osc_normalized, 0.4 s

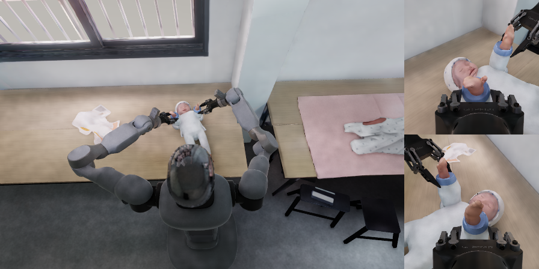R 644 -9 161, 14 73 -67, 98 -19 0, 53. L 591 155 170, 57 -49 -66, -65 -76 0, 58. Camera -182 -37 1406, 46 1 -89, -2 -100 -2

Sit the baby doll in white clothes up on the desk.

[0.002, 0.007, 0.008, -0.004, -0.003, 0.004, -0.57, 0.000, -0.001, 0.001, 0.001, -0.001, 0.008, -0.58]
